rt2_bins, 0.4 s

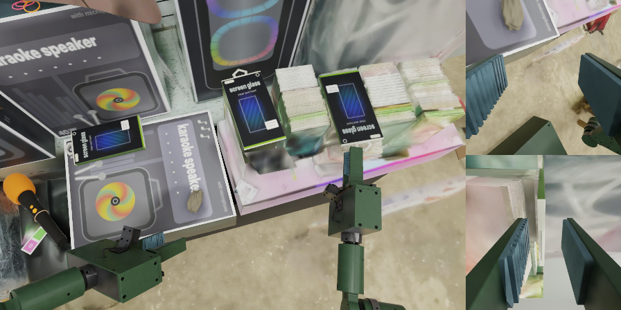R 673 -399 124, 92 -40 1, 0 1 100, 25. L 608 -13 97, 21 -69 -70, -42 -71 57, 54. Base. Camera 526 -116 713, 33 -9 -94, -26 -97 0

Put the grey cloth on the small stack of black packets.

0 121 133 129 128 128 130 148 140 118 121 156 104 142 92 128 128 128
